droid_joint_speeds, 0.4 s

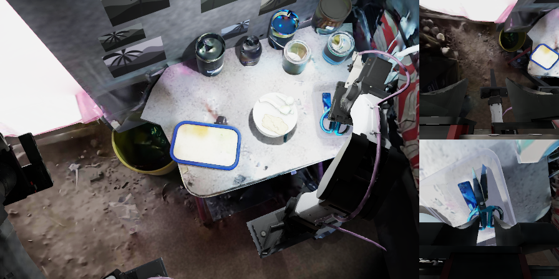R joints -47 94 54 -33 -3 -10, 207 -450 25, 24 -18 -95, -60 -80 0, 31. L joints 11 85 110 -87 5 11, 273 276 309, 48 0 -87, -1 -100 -1, 87. Camera 48 -14 1051, 22 -9 -97, -37 -93 0

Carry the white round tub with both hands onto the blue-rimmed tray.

[0.00, -0.08, 0.15, -0.13, 0.00, 0.02, 0.47, -0.22, -0.18, -0.47, 0.30, 0.24, 0.14, 0.02]
